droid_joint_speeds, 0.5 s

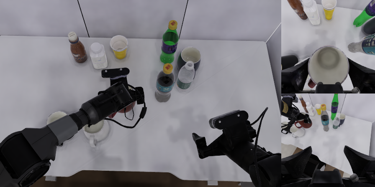R joints 24 47 -47 1 55 -1, 208 -218 277, 58 27 -77, 39 -92 -2, 98. L joints -47 110 -85 23 57 -65, 352 45 147, 38 4 -92, 15 -99 2, 92. Camera 17 -29 947, 40 1 -92, 4 -100 0

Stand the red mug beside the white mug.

[0.00, 0.00, 0.00, 0.00, 0.00, 0.00, 0.00, -0.35, 0.22, 0.10, 0.09, 0.14, -1.18, 0.49]
